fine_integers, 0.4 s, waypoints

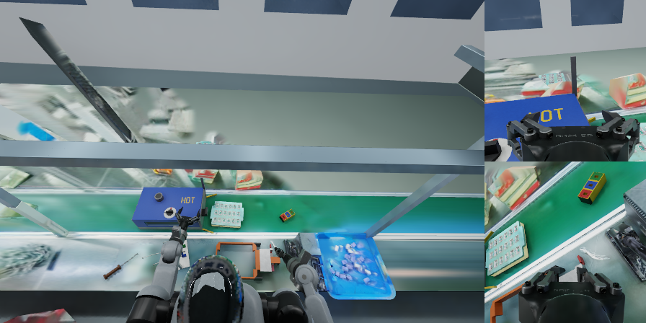R 312 -282 172, 61 22 -76, -33 -80 -50, 28. L 541 233 210, 96 -12 -26, -13 -99 -3, 102. Camera -62 -48 1348, 66 -2 -75, 0 -100 3
31222,-28184,17178,-25353,6798,-7952,2846,54098,23339,20990,24475,-1955,18723,10180

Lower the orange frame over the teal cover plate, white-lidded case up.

26509,-25199,14949,-24429,11596,-3948,2817,54098,23339,20990,24475,-1955,18723,10180
